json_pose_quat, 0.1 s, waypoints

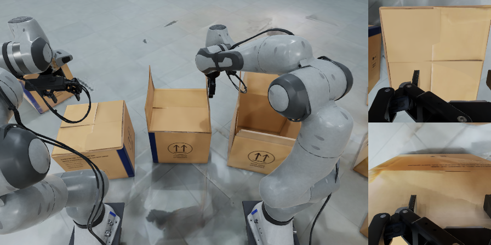R 553 -144 442, 0 0 -100, -100 3 0, 88. L 374 476 565, 1 0 -100, -11 99 0, 88. Camera -296 0 1214, 64 -1 -77, -2 -100 0
{"right": {"position": [0.553, -0.144, 0.442], "rotation": [0.001, 0.696, -0.718, -0.002], "gripper": 0.088}, "left": {"position": [0.374, 0.476, 0.565], "rotation": [0.003, -0.056, 0.998, -0.001], "gripper": 0.088}}

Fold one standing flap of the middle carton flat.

{"right": {"position": [0.556, -0.101, 0.425], "rotation": [0.002, 0.695, -0.719, 0.000]}, "left": {"rotation": [0.002, -0.056, 0.998, -0.001]}}
